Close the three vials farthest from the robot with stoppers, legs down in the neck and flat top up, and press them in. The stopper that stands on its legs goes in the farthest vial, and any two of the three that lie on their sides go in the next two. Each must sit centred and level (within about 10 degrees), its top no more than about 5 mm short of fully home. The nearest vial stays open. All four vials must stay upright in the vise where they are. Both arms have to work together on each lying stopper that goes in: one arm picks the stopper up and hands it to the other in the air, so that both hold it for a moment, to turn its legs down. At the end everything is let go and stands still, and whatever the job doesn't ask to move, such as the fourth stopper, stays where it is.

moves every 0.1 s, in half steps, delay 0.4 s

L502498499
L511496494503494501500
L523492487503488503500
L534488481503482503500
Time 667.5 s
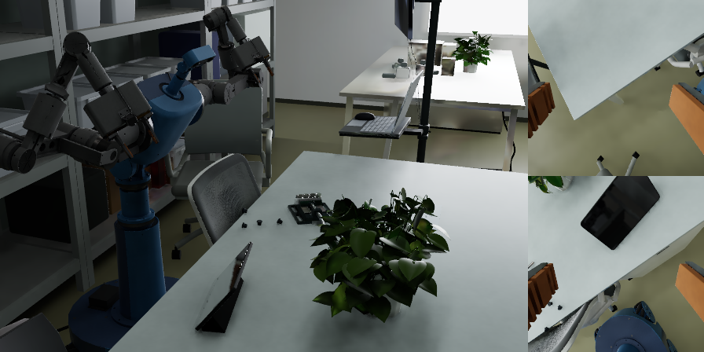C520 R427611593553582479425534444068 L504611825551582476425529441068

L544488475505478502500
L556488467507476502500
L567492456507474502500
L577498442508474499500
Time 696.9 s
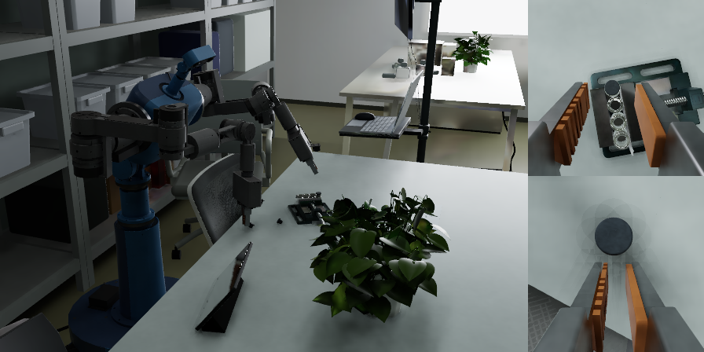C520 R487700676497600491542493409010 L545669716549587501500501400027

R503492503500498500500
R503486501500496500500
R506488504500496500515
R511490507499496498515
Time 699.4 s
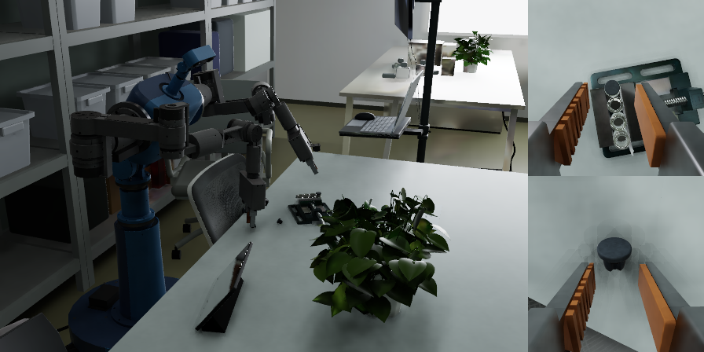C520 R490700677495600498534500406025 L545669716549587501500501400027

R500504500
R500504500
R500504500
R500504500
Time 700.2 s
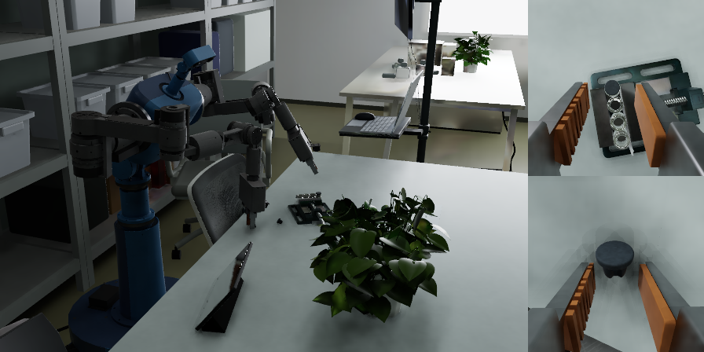C520 R490702677495600498534500406025 L545669716549587501500501400027

R500500500500500500484
R500500500500500500484
R500500500500500500495
hold
hold
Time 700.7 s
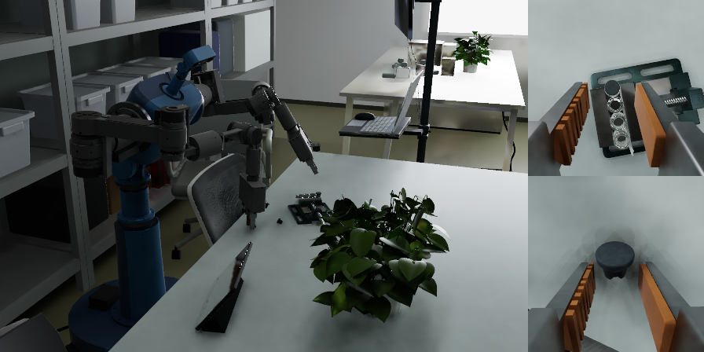C520 R490702677495600498534500406013 L545669716549587501500501400027

hold
R500492500
R498484501
R500480500
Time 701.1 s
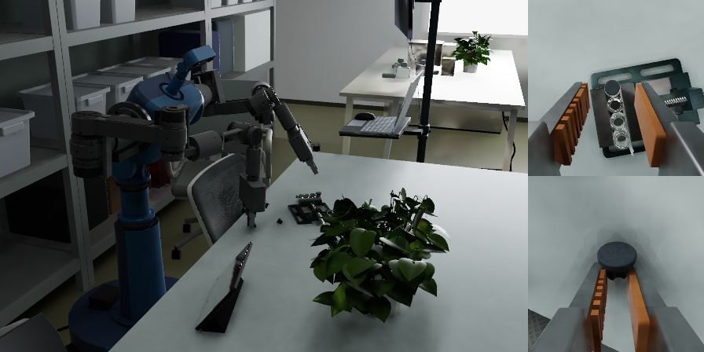C520 R490702677495600498534500406011 L545669716549587501500501400027

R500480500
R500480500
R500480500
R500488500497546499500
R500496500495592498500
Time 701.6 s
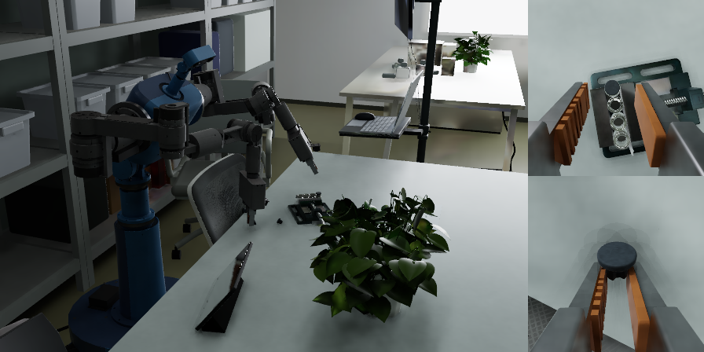C520 R490700677495600498534500406011 L545669716549587501500501400027

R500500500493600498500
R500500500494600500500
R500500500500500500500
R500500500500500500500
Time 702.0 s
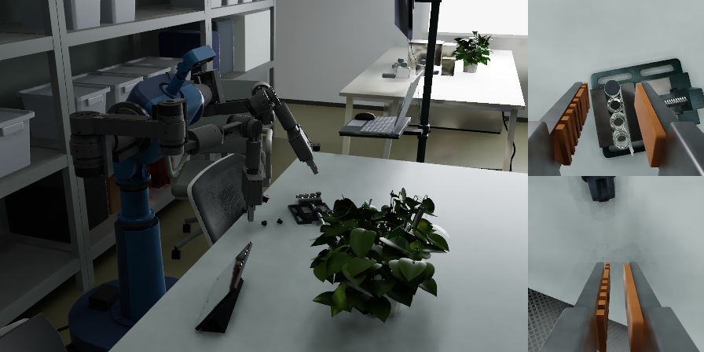C520 R490696677495600498509499400007 L545669716549587501500501400027

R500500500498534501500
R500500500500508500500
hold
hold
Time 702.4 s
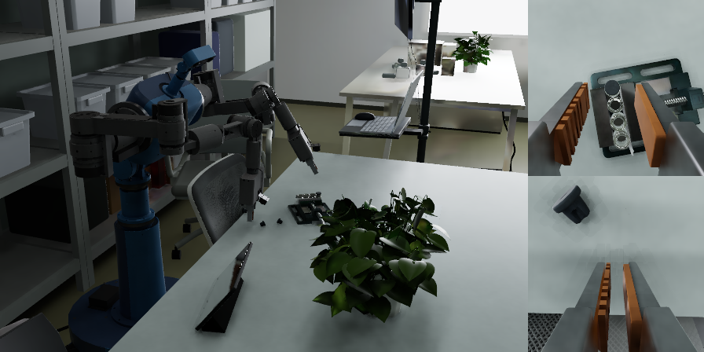C520 R490696677495600498464496407007 L545669716549587501500501400027

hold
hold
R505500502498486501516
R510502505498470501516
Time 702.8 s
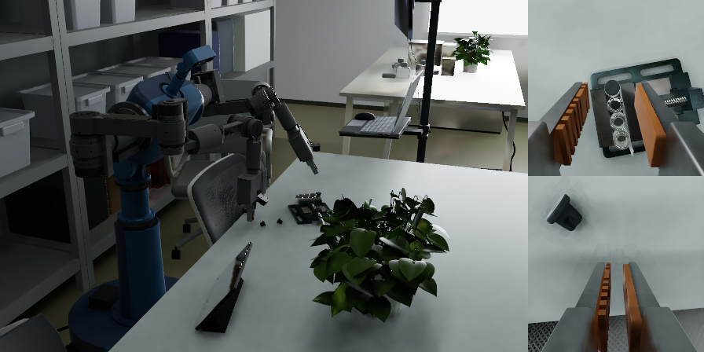C520 R490696677495600498460496408007 L545669716549587501500501400027

R509502507498466501500
R511500507496470501500
R506500504498482501500
R504500505499484498500
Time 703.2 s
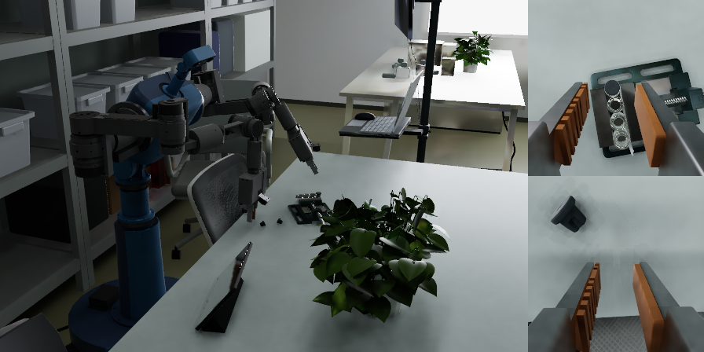C520 R491696678495600497467495406021 L545669716549587501500501400027

R508502504497478499500
R507502502498480501500
R506500504498482501500
R508500504498482501500
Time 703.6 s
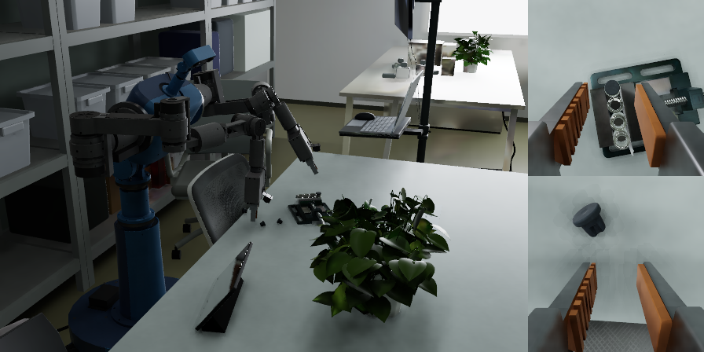C520 R493696678495600494486494401023 L545669716549587501500501400027

R506500504498482501500
R503500503500486500500
R505500502500486500500
R505502502498486501500
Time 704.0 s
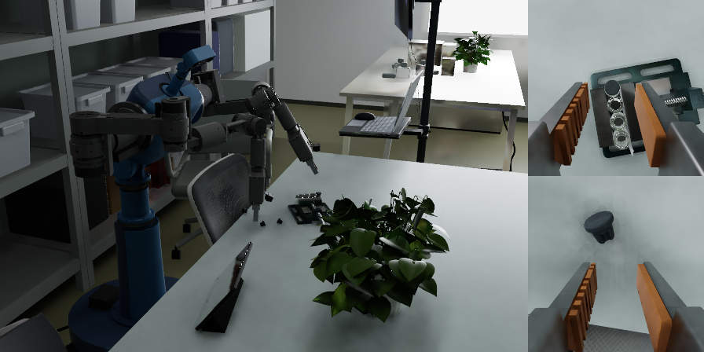C520 R495696679497600492501492400023 L545669716549587501500501400027

R503502503498488501500
R503500503500488500500
R505500502500488500500
R504500501498492501500
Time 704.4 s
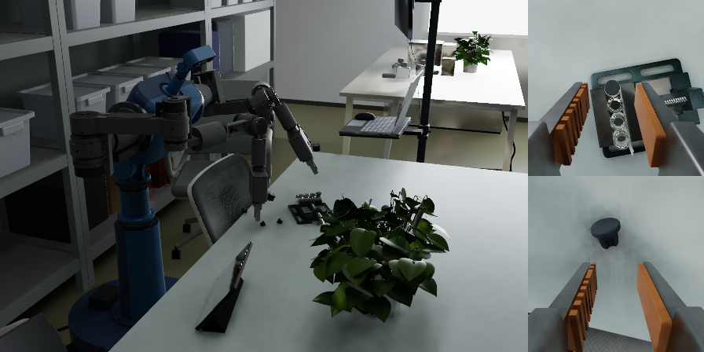C520 R496696680497600491513491401023 L545669716549587501500501400027

R503500501498492501500
R501500502500494500500
hold
hold
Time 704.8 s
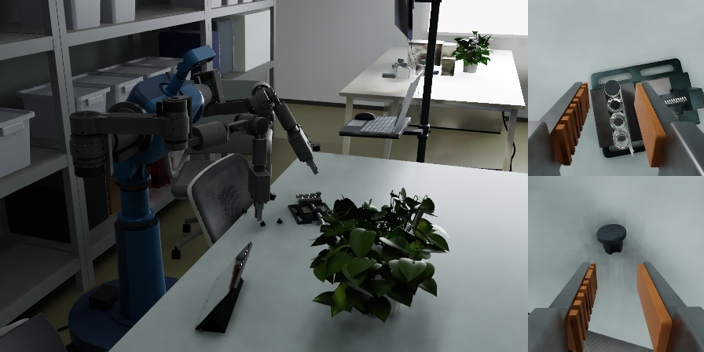C520 R497697680498599490521491403023 L545669716549587501500501400027

hold
L528476524
L574434569
L582424579
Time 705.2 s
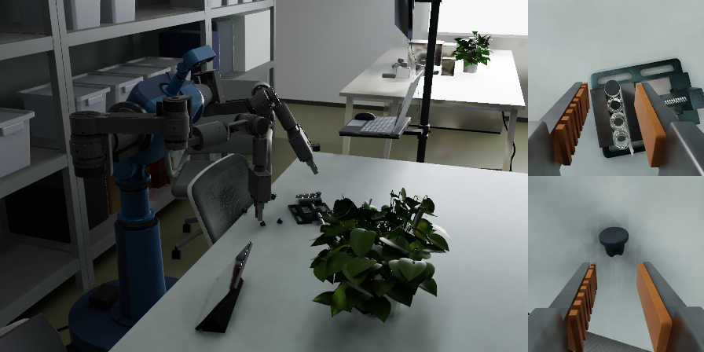C520 R497697680498599490524490403023 L545669716549587501500501400027

L540460541
L509490507
hold
hold
hold
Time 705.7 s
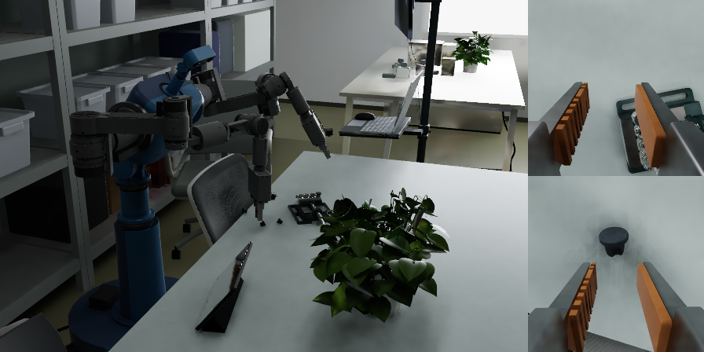C520 R497697680498599490524490403023 L557658728549587500499501400027

R503504501500496500500
R504508501498494501500
R503510501498494501500
R501508502500494500500
R502508499
R502508499500496500500
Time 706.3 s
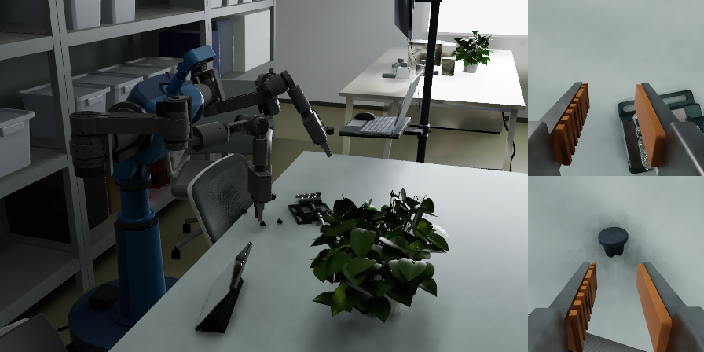C520 R497697680498599489526490404023 L558658728549587500500501400027

R501506502
hold
R500504500
R500504500
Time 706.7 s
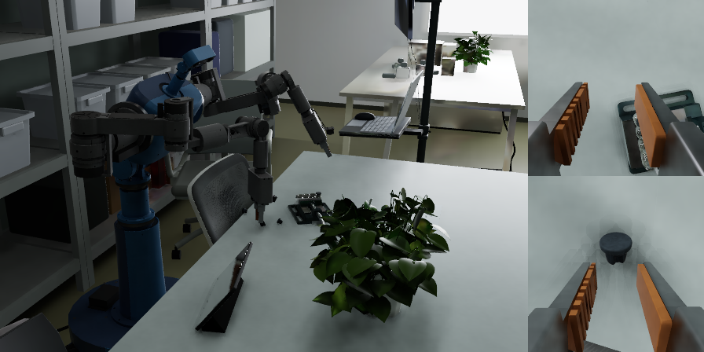C520 R497699680498599489530490405023 L558658728549587500500501400027

R500504500
R502506499500498500500
R500506500
hold
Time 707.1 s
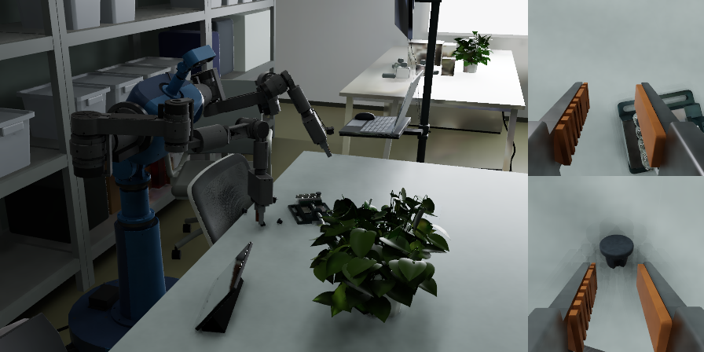C520 R497700680498599489530490405023 L558658728549587500500501400027

R500504500
R500504500
R500504500
R501504497
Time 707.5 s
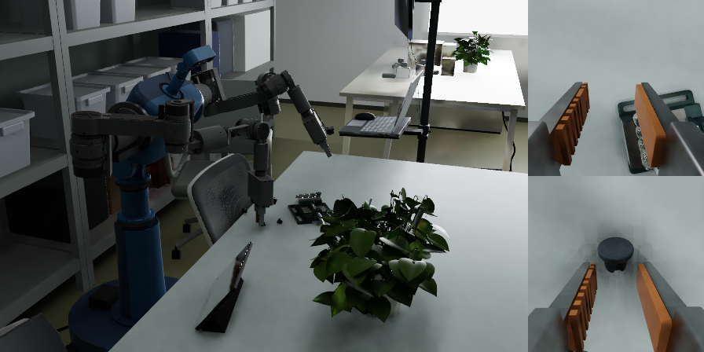C520 R498701680498599489531490405023 L558658728549587500500501400027

R499506498
R500504500
hold
hold
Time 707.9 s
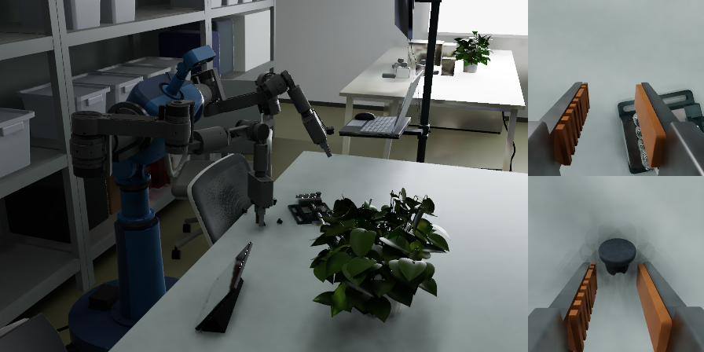C520 R497702680498599489531490406023 L558658728549587500500501400027

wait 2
R500502500505498502500
R500502500512496504500
R502502499511498502493
R502502499507498502493
R502502499503498501490
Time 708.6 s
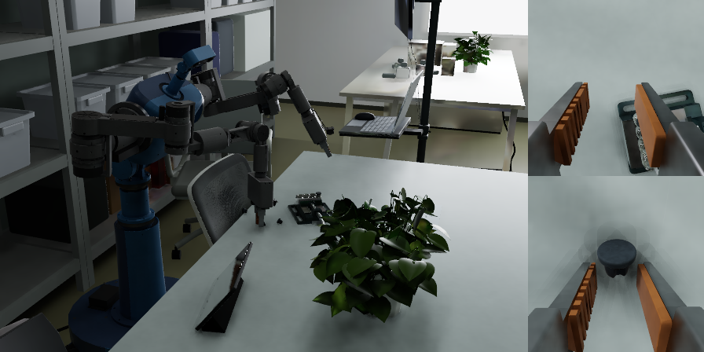C520 R497702680498599489532491406023 L558658728549587500500501400027

R500500500502500499492
hold
hold
hold
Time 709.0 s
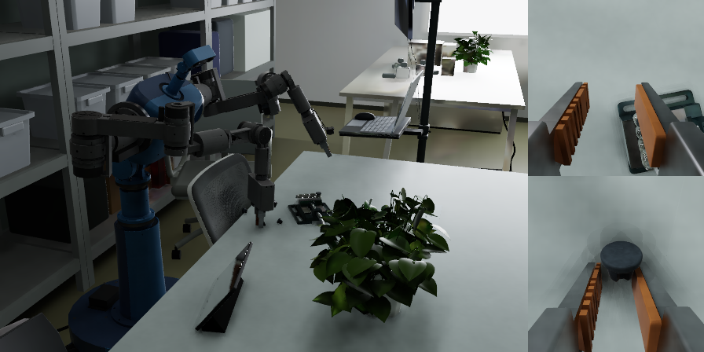C520 R497703680496600496534498406011 L558658728549587500500501400027

hold
hold
hold
hold
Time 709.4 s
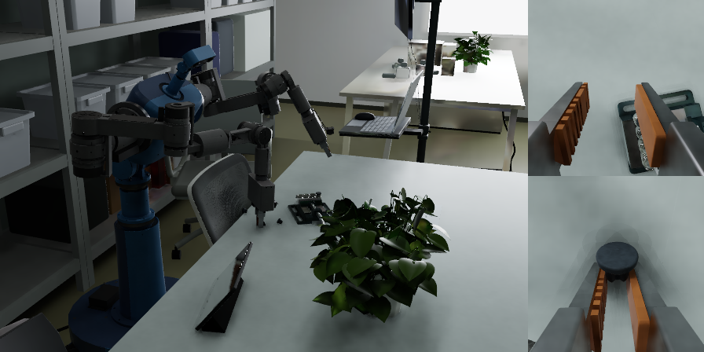C520 R497703680496600496534498406011 L558658728549587500500501400027

R500494500
R500488500
R500484500
R500480500
R500488500
R500496500
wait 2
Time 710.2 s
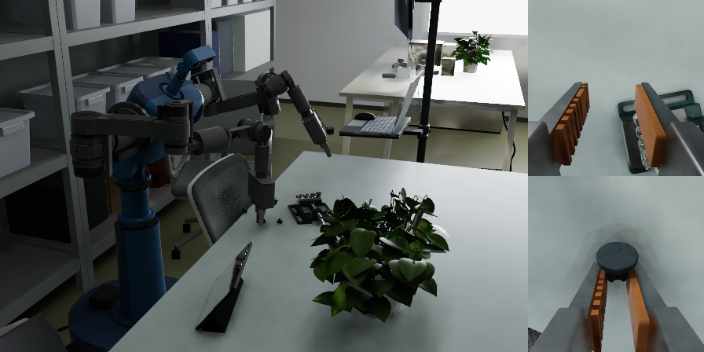C520 R498701681496600497534498406011 L558658728549587500500501400027

R500494500
R500490500
R502488499
R500488500
R500494500497546499500
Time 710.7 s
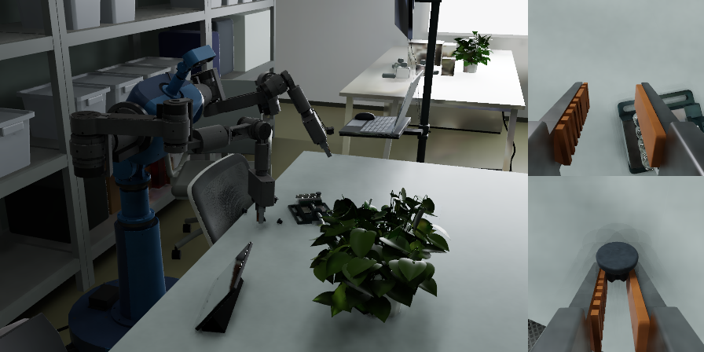C520 R498699681497600497534498406011 L558658728549587500500501400027

R500498500495592498500
R500500500497600497500
R500500500497600497500
R502500499495598498500
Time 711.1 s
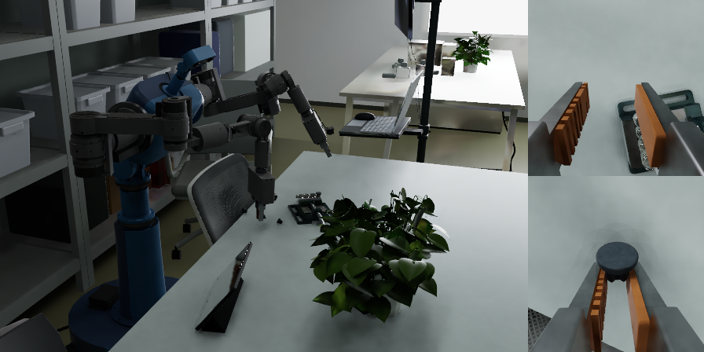C520 R498697681496600497526498403011 L558658728549587500500501400027

R500500500494600496500
R498500501496600495500
R499500503497600497500
R502500499497602497500
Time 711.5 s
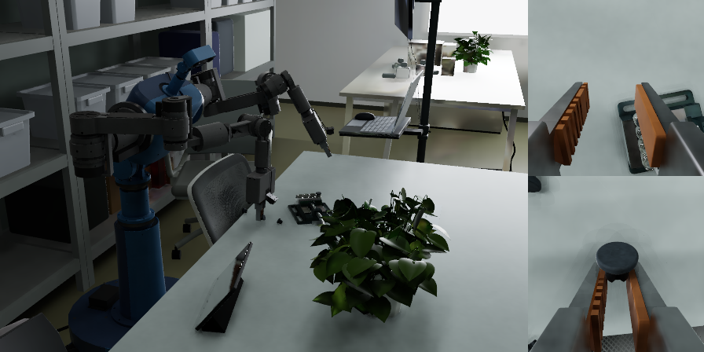C520 R498697680496600497450495413011 L558658728549587500500501400027

R500500500496600495500
R500500500494600496500
R500500500495600498500
R500500500497600497500
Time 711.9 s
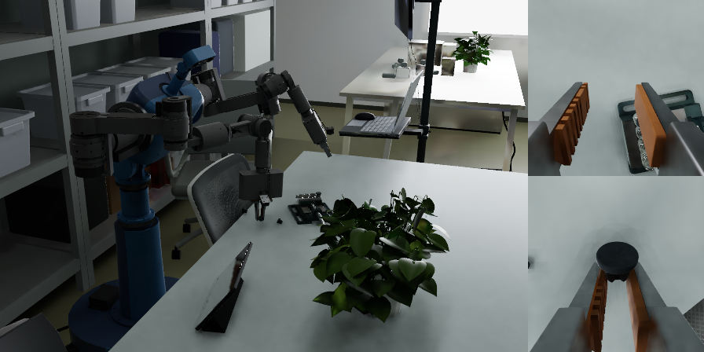C520 R498697680496600496403495476011 L558658728549587500500501400027

R500500500497602497500
R500500500497600497500
R500500500496600495500
R500500500497554497500
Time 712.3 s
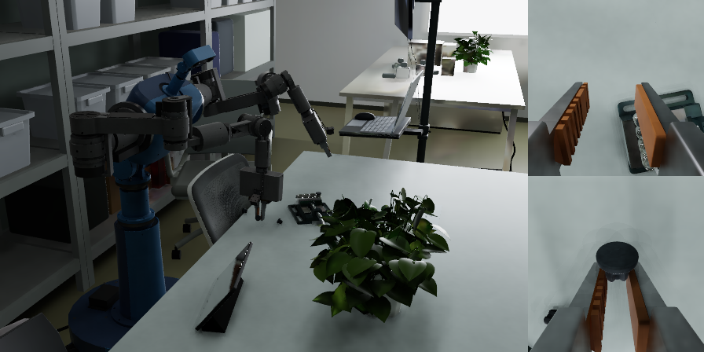C520 R498697681496600496415499553011 L558658728549587500500501400027

R500500500500508500500
hold
hold
hold
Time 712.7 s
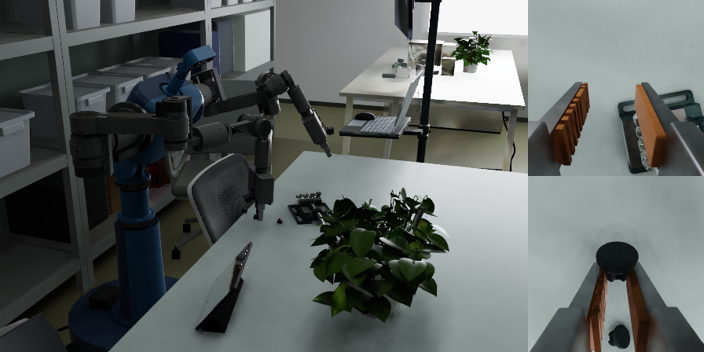C520 R497697680496600496471502596011 L558658728549587500500501400027

R499500498501506502500
R493502492507522508500
R486502484514544516500
R485498478521562522500
R486490480527574528500
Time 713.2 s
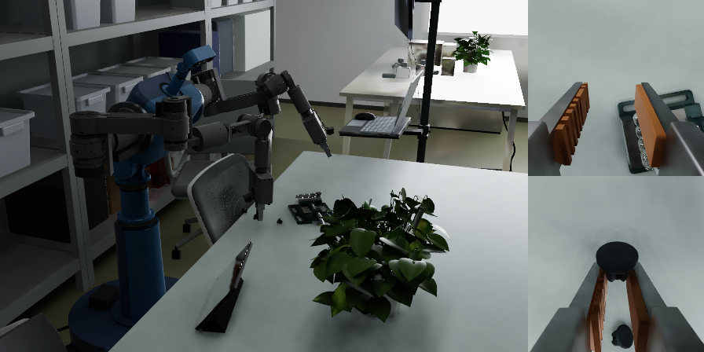C520 R497697680496600497474502596011 L558658728549587500500501400027

R491478480529582532500
R498466484530586536500
R509454484533584539500
R518446485533578537500
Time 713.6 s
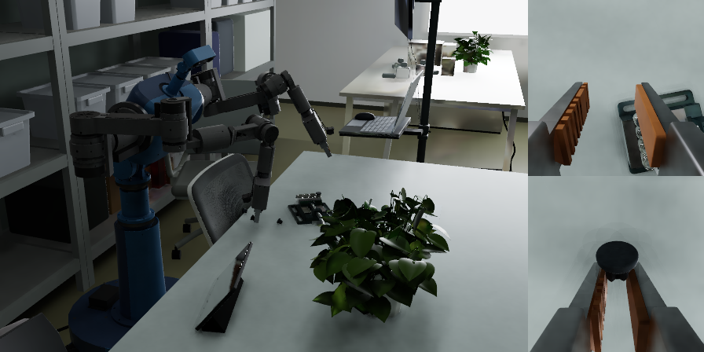C520 R494697678484598513511488599011 L558658728549587500500501400027

R524442483532572535500
R525444480528558530500
R523456481521540522500
R515472488513524512500
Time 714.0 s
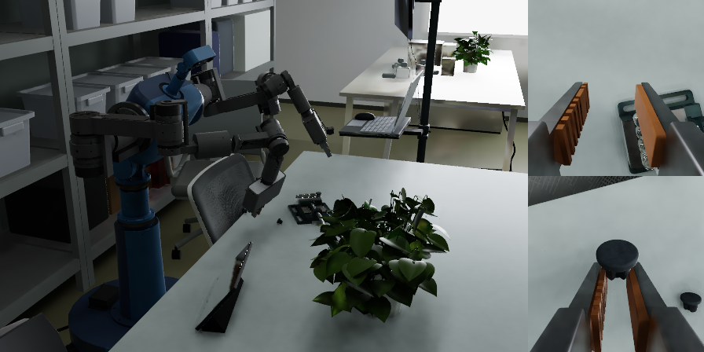C520 R495687674478583552577482561011 L558658728549587500500501400027

R505490496506508504500
hold
hold
hold
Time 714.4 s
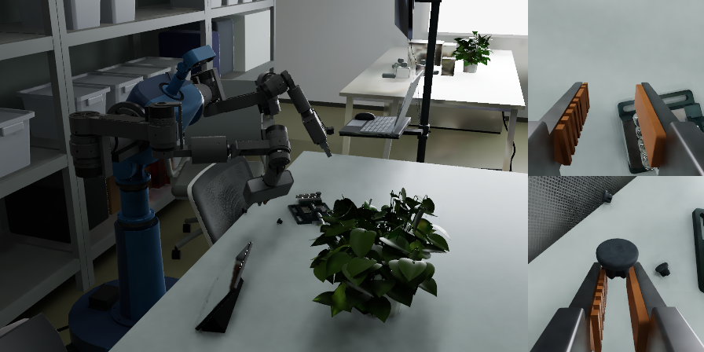C520 R499679671484570569594489532011 L558658728549587500500501400027

hold
L498508488501508497500
L489526453500528489500
L471544408501554480500
